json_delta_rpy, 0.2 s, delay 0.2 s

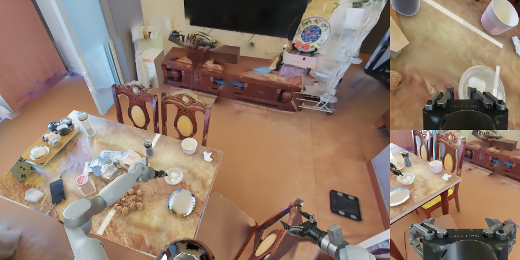R 299 -465 301, 75 31 -58, 38 -92 0, 102. L 679 145 52, 41 -39 -82, -3 -91 42, 29. Camera -50 -9 1263, 68 -4 -73, -4 -100 1

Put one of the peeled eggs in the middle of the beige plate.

{"left": {"position": {"x": -5.3, "y": 1.9, "z": 20.1}, "rotation": {"roll": 6.4, "pitch": 0.1, "yaw": -3.4}, "grip": 0.40}}
